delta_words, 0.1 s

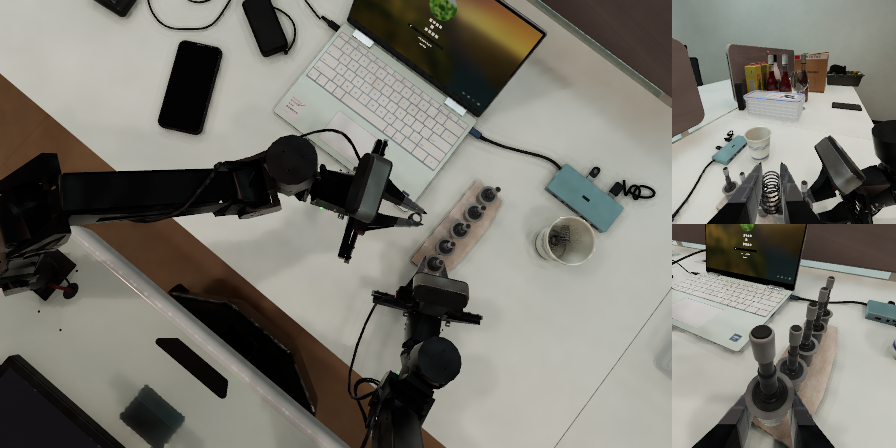R 159 837 36, 21 33 92, 97 1 -23, 26. L 109 681 94, 95 1 -31, -31 0 -95, 14. Camera 889, 0 99 12, 100 0 0

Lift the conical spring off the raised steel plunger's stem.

R left 1 down 4 ccw 1 tipleft 1 close 26 L right 1 up 2 tipaway 0 close 7
